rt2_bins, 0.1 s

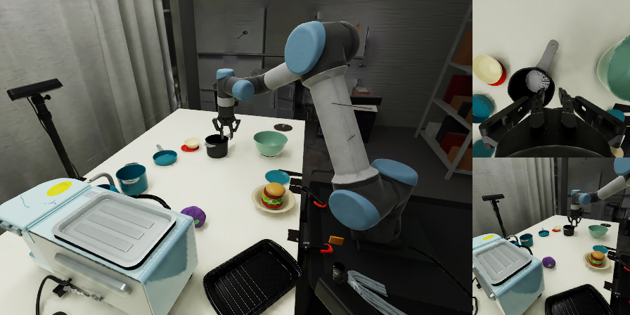R 597 -347 107, 0 -1 -100, -99 -10 0, 32. Camera 298 660 608, 21 -83 -51, -97 -24 0

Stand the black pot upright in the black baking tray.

0 128 128 125 128 128 128 158
